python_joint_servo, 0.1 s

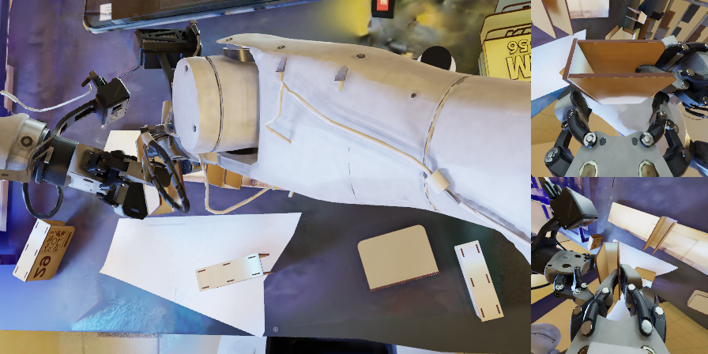R joints 41 -71 -37 -104 89 19 23, 362 79 241, 3 61 -79, 17 -79 -60, 3. L joints 147 38 -130 -104 -80 -3 -55, 315 100 230, -26 -81 -53, 13 -58 81, 111. Camera 235 -201 859, 14 25 -96, -1 -97 -26
right.servo_j([0.709, -1.241, -0.644, -1.814, 1.553, 0.340, 0.402])
right.gripper.move(0.003)
left.servo_j([2.558, 0.661, -2.271, -1.819, -1.400, -0.059, -0.965])
left.gripper.move(0.111)

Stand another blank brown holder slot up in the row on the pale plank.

right.servo_j([0.711, -1.209, -0.664, -1.851, 1.532, 0.329, 0.392])
right.gripper.move(0.000)
left.servo_j([2.521, 0.623, -2.266, -1.795, -1.390, -0.047, -1.039])
left.gripper.move(0.112)
